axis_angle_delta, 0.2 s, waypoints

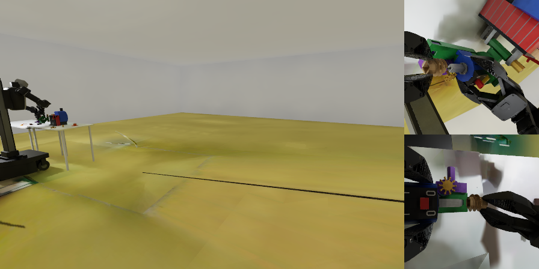R 325 82 114, 7 49 -87, 99 -10 2, 62. L 340 188 117, -44 -83 -35, -71 8 70, 23. Camera -1644 -3842 562, 90 38 -21, 39 -92 0

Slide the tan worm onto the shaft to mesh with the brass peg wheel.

right position: 0.0 0.0 0.0; rotation: 0.62 -0.79 -0.01 0.1; gripper: 2.1
left position: 0.0 -0.4 0.2; rotation: -0.92 -0.33 -0.21 0.5; gripper: 0.0
